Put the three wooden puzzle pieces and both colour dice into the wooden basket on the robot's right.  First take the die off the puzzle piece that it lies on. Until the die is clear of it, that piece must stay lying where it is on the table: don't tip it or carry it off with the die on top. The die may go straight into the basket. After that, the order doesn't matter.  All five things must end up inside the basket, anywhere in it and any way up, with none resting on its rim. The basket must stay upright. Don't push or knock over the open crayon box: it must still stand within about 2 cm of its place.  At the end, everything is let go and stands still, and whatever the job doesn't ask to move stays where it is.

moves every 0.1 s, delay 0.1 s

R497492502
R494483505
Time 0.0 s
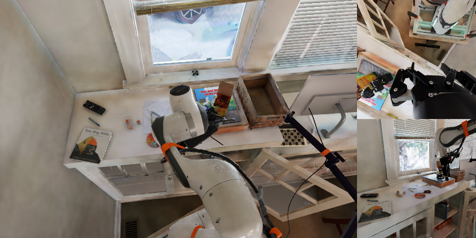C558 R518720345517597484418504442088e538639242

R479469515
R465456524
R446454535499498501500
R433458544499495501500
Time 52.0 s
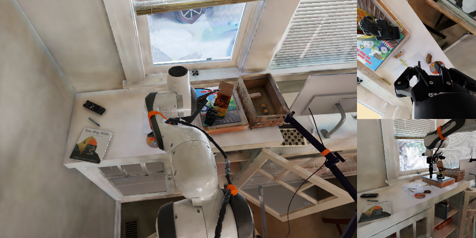C558 R500725380502600501442502419052e518634264

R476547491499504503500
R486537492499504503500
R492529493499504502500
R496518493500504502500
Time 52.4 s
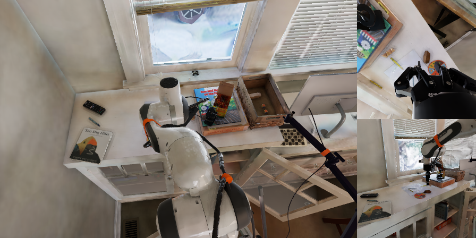C558 R494737380502600500442501419052e518634267

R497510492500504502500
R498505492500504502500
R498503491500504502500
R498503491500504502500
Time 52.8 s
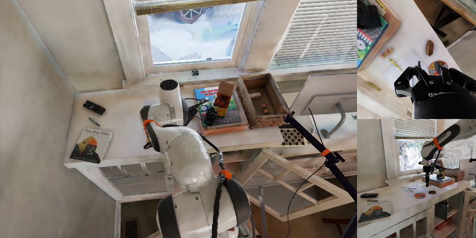C558 R494738380501600500442501419052e518634269

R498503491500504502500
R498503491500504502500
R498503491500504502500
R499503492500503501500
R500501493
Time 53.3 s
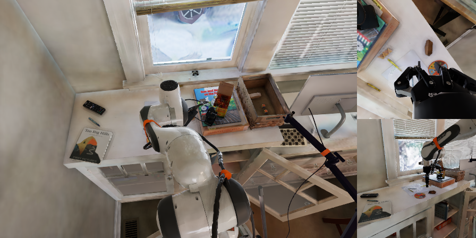C558 R493740379500600500440500420052e518634269

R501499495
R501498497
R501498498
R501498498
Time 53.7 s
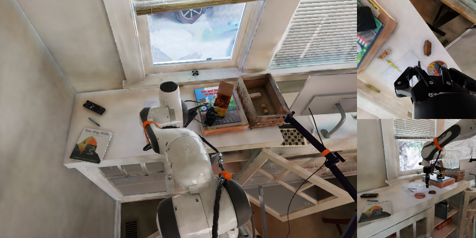C558 R493740379500600500439500421052e518634268

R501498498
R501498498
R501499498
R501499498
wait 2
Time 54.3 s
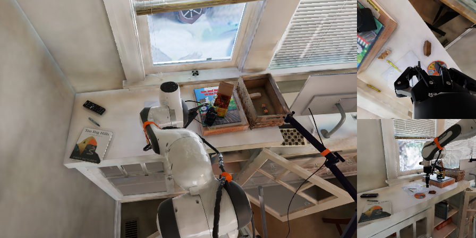C558 R493739378500600500439500421052e518634267

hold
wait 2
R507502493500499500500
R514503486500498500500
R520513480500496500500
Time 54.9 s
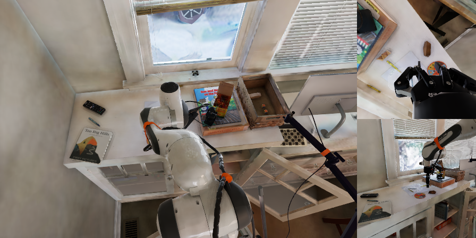C558 R495740377500600500439500421052e518634266

R524521477501495501500
R518528481501495501500
R512532487501496500500
R506527493501497500500
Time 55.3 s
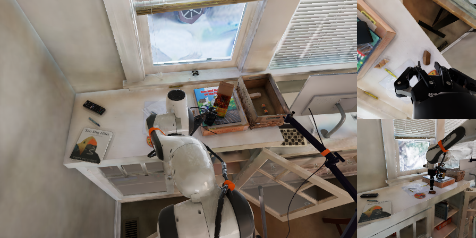C558 R501747371500600500440500420052e519634263

R502521498
R500513501
R499507503
R498505504499497500500
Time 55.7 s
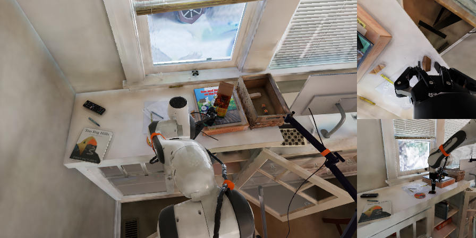C558 R502751370500600501440501420052e519634263

R498504504499497500500
R498504504499497500500
R498503504
R498503504
R498503504
R498503504499497500494
R498504504499497500494
R498503504500498500494
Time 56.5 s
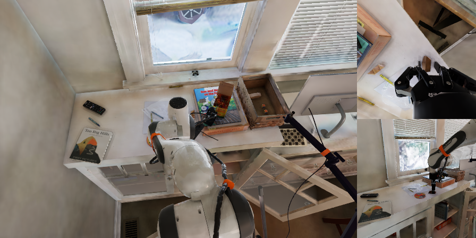C558 R501752370500600501441500419046e519634263

R498503505
R498502504500498500495
R499502503
R499502503499498500495
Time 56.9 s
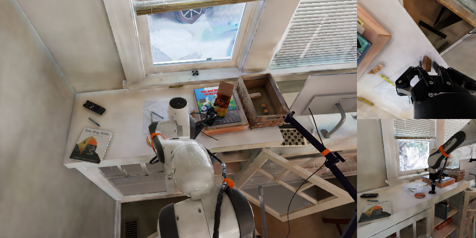C558 R501752370500600501441501419041e519634263

R499502503
R499502503499498500460
R499502503500498500462
R499502503500498500466
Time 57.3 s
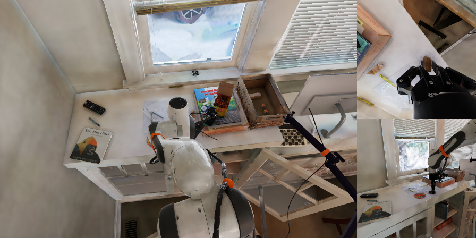C558 R501752370500600501441500419025e519634264

R499502503500499500476
R499502503499499500476
R499502503499499500476
R499502503
R499502503
R499502503
R499502503
R499502503
R499502502
R499502502
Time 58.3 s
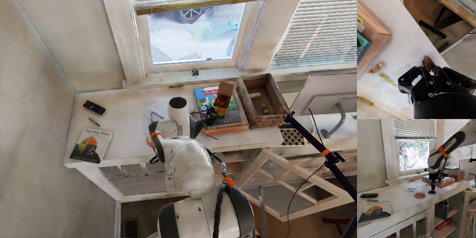C558 R501752371500600501442500419024e519634264

R500502500
R501502499
R501502499
R501502499
R501502499
R502494498
R504485498
R514467497
R524449496
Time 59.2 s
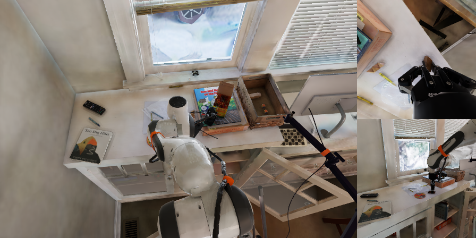C558 R501751371499600500442500418024e519634263

R543436494
R557429492
R570433490501506500490
R576440490501511499490
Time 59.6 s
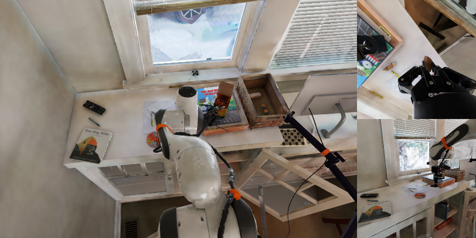C558 R514735372498600500441499419024e519634258

R579450491501523500490
R578457494500533500490
R572464497500541501490
R567468499499546501490
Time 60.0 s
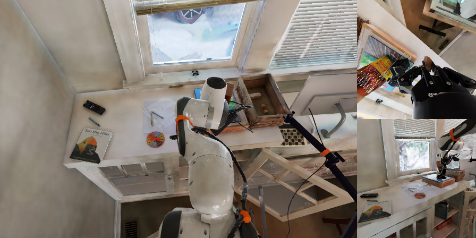C558 R537722373496600503421499438024e520635255

R560473503499548502490
R555476506498549502490
R552479510498549503490
R549481513498550504490
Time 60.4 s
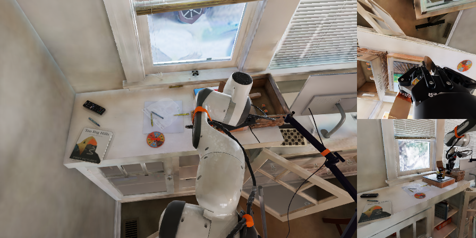C558 R554716375496600506402497482024e520634258

R547482516499550504490
R545483518499550505490
R544484521500550505490
R544484523500551505490
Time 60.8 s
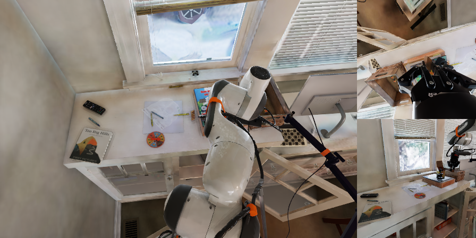C558 R568713381496600508405493531024e523634266

R545486527500551505490
R546487530500551505490
R548488536501550505490
R550490541501550505490
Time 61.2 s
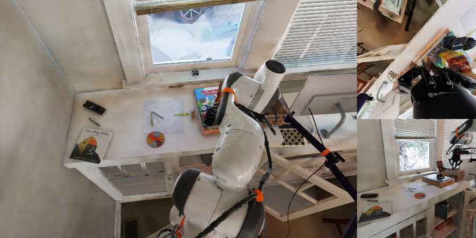C558 R582711389496599511432490573024e528634276

R555492548501549505490
R560495555501547504490
R564501560500537503490
R566507563500528502490
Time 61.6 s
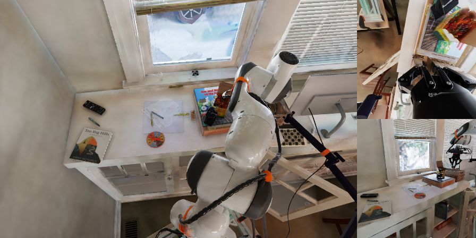C558 R597711403497599514471486595024e538639290

R562518563499518501490
R557528562498511501490
R544540559497506500490e537556568
R534548556497504500490e531559563
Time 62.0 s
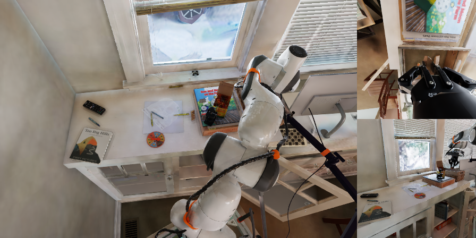C558 R613721422498599515484485597024e549650308

R521550547498503500490
R511549541
R506539530
R505531522501503499490
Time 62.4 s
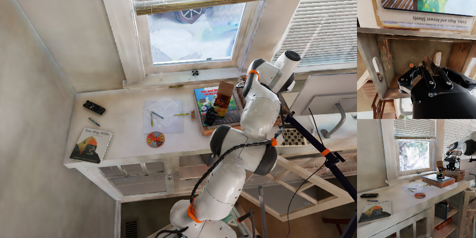C558 R617741433497599512484487598024e556663322

R504518515501503498490
R503508509501503498490
R502500506501503498490
R502497505501503499490
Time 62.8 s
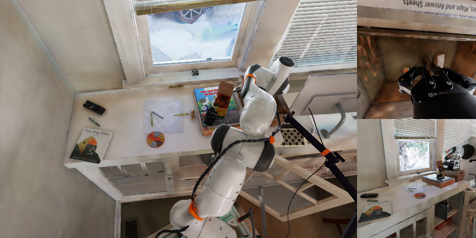C558 R617749437497599513484487598024e558668325

R502496504501503499490
R502496503500503499490
R502496503500503498490
R502495503500503498490
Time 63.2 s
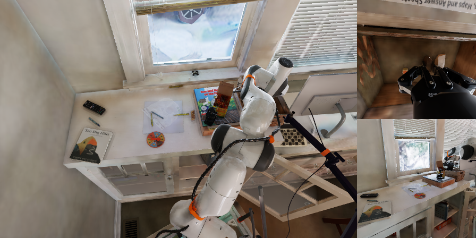C558 R617751437497599513484487598024e558669326

R502496503500503498515
R502496503500503498515
R502496503500503498515
R502495503501503498508
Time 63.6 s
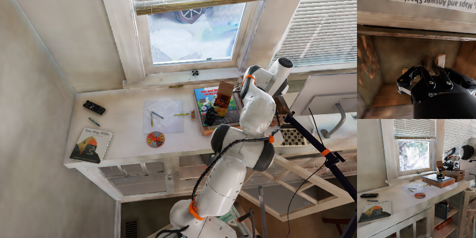C558 R617752437497599513484487598039e558669326

R502492502501503498500
R501491501
R501492500
R501492500
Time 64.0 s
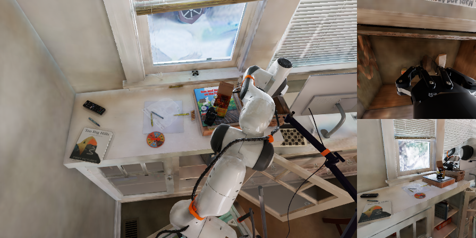C558 R618752438498599513485487598039e558670326

R500492499
R500492500
R500492500
R500492500
R500492499
R500492499
R500493499
R500493499
R500493499
R500493499
R499494499
R499494499
R499495498
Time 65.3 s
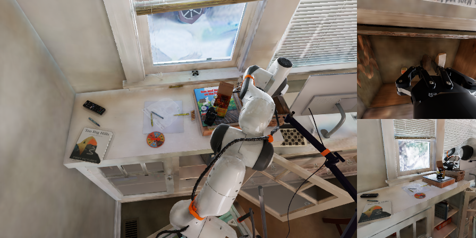C558 R618751438499599514486486598039e557670326

R499495498
R499495498
R499495498
R498495498
R498495498
R498496498
R498496498
R499496498
R499496498
R498497498
R498498497
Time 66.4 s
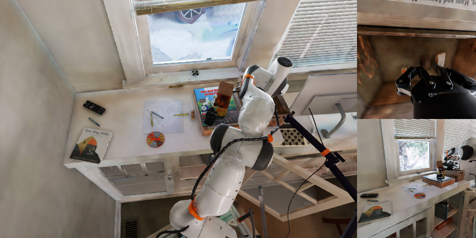C558 R618750438499599514486486598039e557669326

R498499497
R498499497
R498500497
R498500497
R498500497
R498500497
R498500497
R498500497
R498491496
R499483495
R496462492
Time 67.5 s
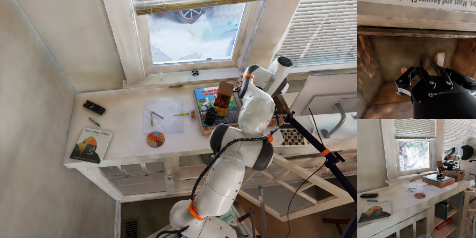C558 R618748439499599514486486598039e557668326

R493445489
R487429487
R481419486
R474418485
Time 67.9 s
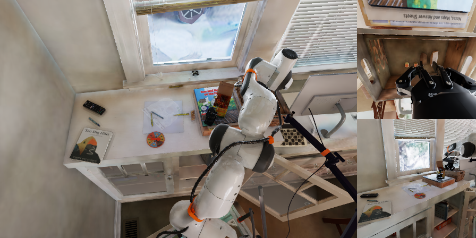C558 R615730436499599515487485598039e554662322

R468420485497500499500
R462426485496501498500
R459430486495502496500
R455436486495503494500
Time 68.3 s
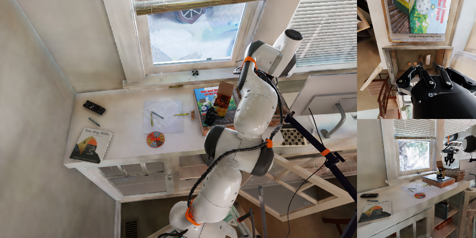C558 R603705431498599514487486598039e548655316

R452440486494503493500
R445447486494504493506
R441452486494504492506
R435464487494504492513
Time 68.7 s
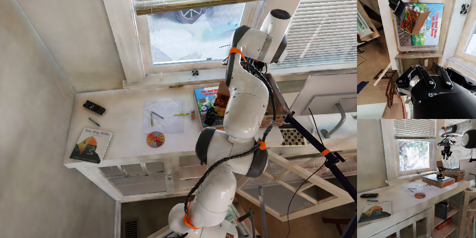C558 R584687427503599510489490599045e540649312

R430473487494504492508
R426488487494504492517
R425501485494504492510
R427518484494504493519
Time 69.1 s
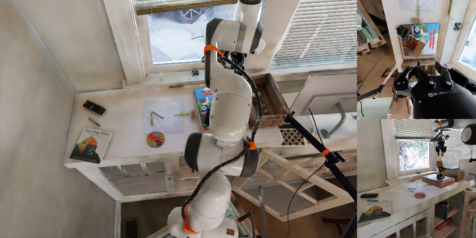C558 R560680425510599506492495600064e532645308

R430530482495504493510
R439545481496503494518
R446556483498502495509
R457567484499501496513
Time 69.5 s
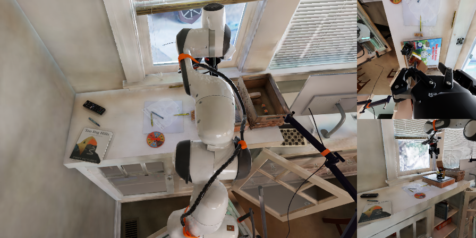C558 R537691420513599500496501600084e526642302

R464574485501500496500
R472578485501500496500
R475579486502499496500
R480573487502499497500
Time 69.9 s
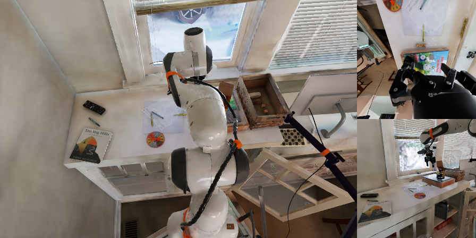C558 R526714416514599498497503600088e523640298

R484567489502499497500
R490554493503499497500
R494544496503499497500
R497530500503498497500
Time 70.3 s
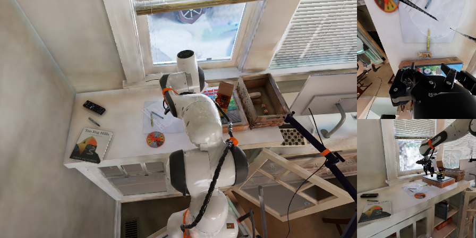C558 R521734412514599497498503600088e522639297

R499521503503498497500
R500510506503498498500
R500503507502498498500
R500499508502498498500
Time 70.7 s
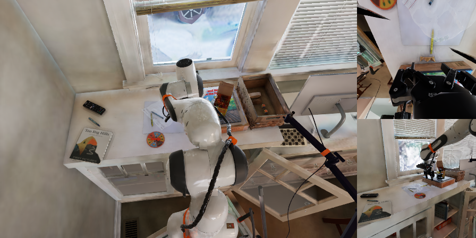C558 R521740410514599498497503600088e522639297

R500498509502498498500
R500498509502498498500
R500498509502498498500
R500498509502498498500
R500498509502498498500
R500498508502499498500
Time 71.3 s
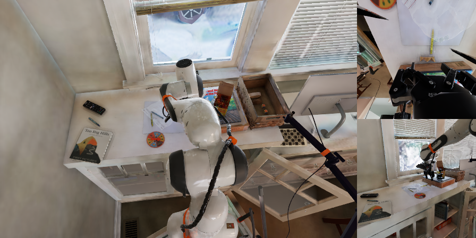C558 R521740411515599499497502600088e522639297

R501499506
R501499505
R502500504
R502500504
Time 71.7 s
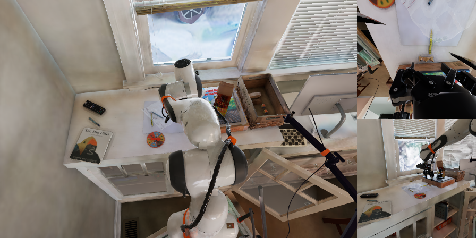C558 R520740412516599500496501600088e522639297

R502500504
R502500504
R502500504
R502500504
R502500503
R501500503
R501500503
R500500503
R500500503
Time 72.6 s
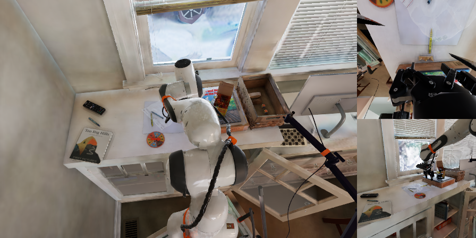C558 R521739412516599500496500600088e522639297

R500500503
R500500503
R500500502
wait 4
R502512500
R504523500
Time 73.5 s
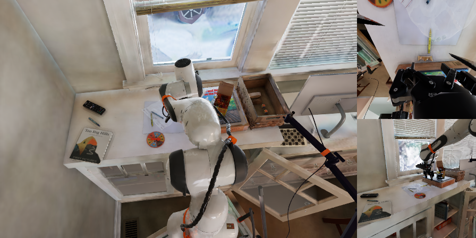C558 R521740413516599500496500600088e522640298

R506534500
R507541499
R506536497
R504529496
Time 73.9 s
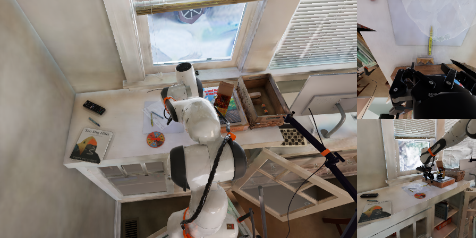C558 R522750414516599499496501600088e523641301

R502516495
R501507495
R501502495
R502500495
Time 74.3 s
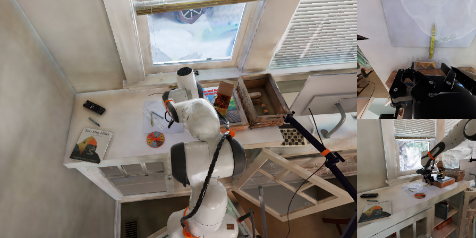C558 R523754414516599499496501600088e523642304

R502500495501500500494
R502500494501500500494
R502500494501500500494
R502500494
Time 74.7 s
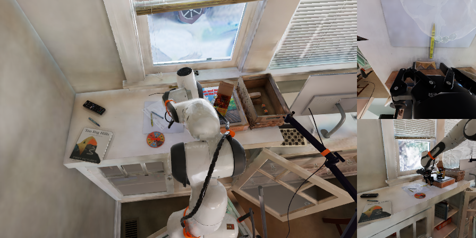C558 R523754414516599500496501600082e523642304

R502500494500500500495
R502500494
R502500494500500500495
R502500494
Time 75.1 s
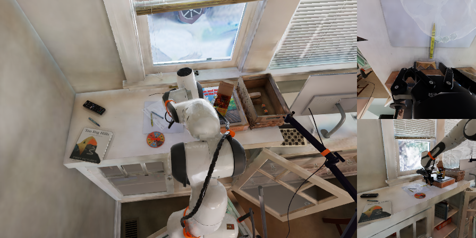C558 R523754414516599500496501600077e523642304

R502500494500500500460
R501500494500500500460
R501500494500500500460
R501500494500500500460
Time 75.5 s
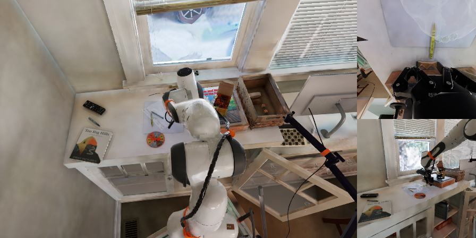C558 R523754414516599500496501600064e523642304

R501500495500500500460
R501500495500500500460
R501500495
R501500495
R501500495
R501500495
